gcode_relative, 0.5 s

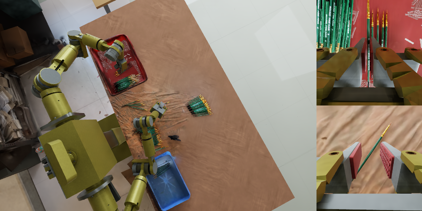R 508 53 40, 39 21 -90, 47 -88 0, 28. L 350 433 78, -20 -2 -98, -12 99 0, 4. Camera 426 -26 1287, 4 7 -100, 89 -46 0

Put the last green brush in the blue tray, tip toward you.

T1 G91 G1 X-0.2 Y0.3 Z-4.4 A0.0 B0.0 C0.0 S30.7
T2 G91 G1 X-0.4 Y-0.6 Z-3.9 A0.0 B0.0 C0.0 S0.0
